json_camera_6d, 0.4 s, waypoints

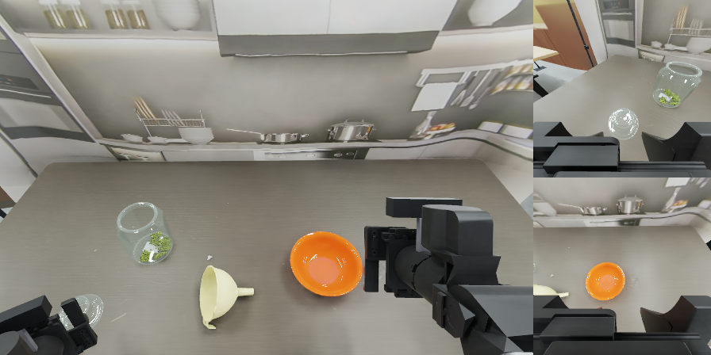R 214 168 503, 2 -2 100, 100 1 -2, 74. L -393 296 558, -44 -27 86, 88 -33 35, 74. Camera 694, 0 -72 -69
{"right": {"position": [0.214, 0.168, 0.503], "rotation": [0.011, -1.000, -0.016, 1.000, 0.011, -0.021], "gripper": 0.074}, "left": {"position": [-0.393, 0.296, 0.558], "rotation": [-0.187, -0.907, -0.378, 0.878, -0.326, 0.349], "gripper": 0.074}}

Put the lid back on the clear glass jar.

{"right": {"position": [0.214, 0.168, 0.503], "rotation": [0.011, -1.000, -0.014, 1.000, 0.011, -0.021], "gripper": 0.074}, "left": {"position": [-0.418, 0.297, 0.627], "rotation": [-0.200, -0.912, -0.357, 0.883, -0.326, 0.337], "gripper": 0.074}}
